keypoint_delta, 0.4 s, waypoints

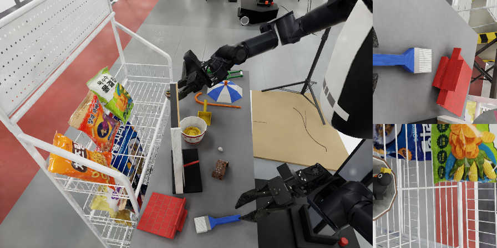R -76 673 851, -78 60 14, 17 0 98, 70. L 163 717 315, -80 58 -15, -18 0 98, 35. Camera 763, -1 71 70, 100 1 0

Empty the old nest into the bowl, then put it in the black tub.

R532491460502493539486493458 L500500499501500497498500506
